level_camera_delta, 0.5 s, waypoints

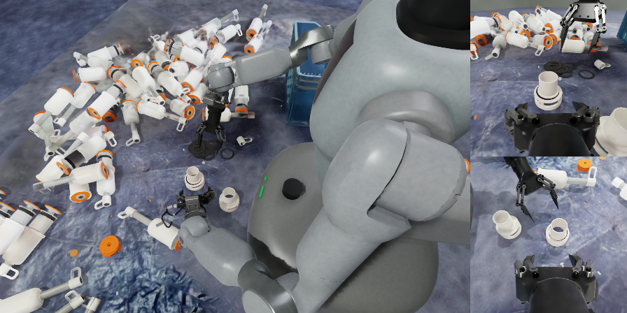R -106 899 683, -20 88 -43, -91 -1 41, 76. L -155 964 539, -14 56 82, 98 -1 17, 96. Camera 1028, 0 81 58, 100 0 0

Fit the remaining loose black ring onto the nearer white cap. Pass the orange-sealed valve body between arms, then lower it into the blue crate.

R572540592501476498501 L487445397489453493501
